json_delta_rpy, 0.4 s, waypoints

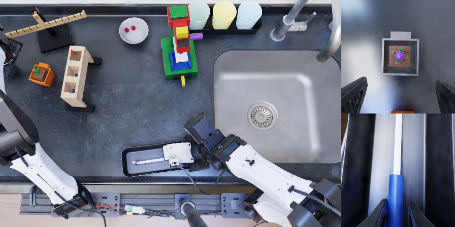R 143 -30 20, -4 49 -87, 99 15 4, 25. L 414 511 87, 14 45 -88, 96 -26 1, 79. Camera 60 0 885, 24 0 -97, 1 -100 0

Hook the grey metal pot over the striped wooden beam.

{"right": {"position": {"x": 0.5, "y": 0.4, "z": 0.5}, "rotation": {"roll": 0.1, "pitch": -0.1, "yaw": 0.0}}, "left": {"position": {"x": -2.0, "y": 7.7, "z": -11.1}, "rotation": {"roll": 1.9, "pitch": 0.5, "yaw": 1.0}}}
